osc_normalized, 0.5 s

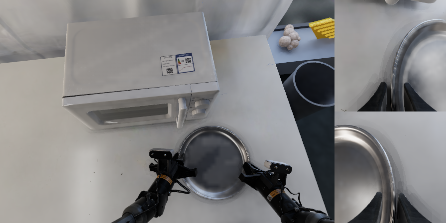R 245 -317 21, 70 17 -69, -21 -88 -43, 16. L 302 -82 19, 61 -46 -65, -24 -88 41, 17. Camera 200 -29 785, 34 -3 -94, -10 -100 0

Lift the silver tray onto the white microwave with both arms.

[0.005, -0.005, -0.012, -0.005, 0.001, 0.006, 1.00, 0.002, -0.001, -0.006, -0.009, -0.004, 0.017, 1.00]
